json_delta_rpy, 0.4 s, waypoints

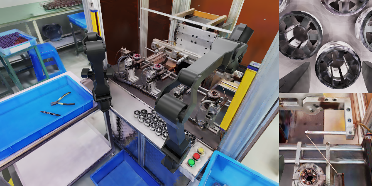R 355 -220 395, 76 2 -65, 2 -100 0, 86. L 97 400 147, 6 7 -100, 71 -70 0, 43. Camera -338 -377 785, 54 54 -65, 71 -71 0

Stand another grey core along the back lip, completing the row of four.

{"right": {"position": {"x": 0.0, "y": 0.0, "z": 0.2}}, "left": {"position": {"x": -0.1, "y": -2.4, "z": 30.3}, "rotation": {"roll": -0.1, "pitch": 0.0, "yaw": -0.5}, "grip": 0.51}}
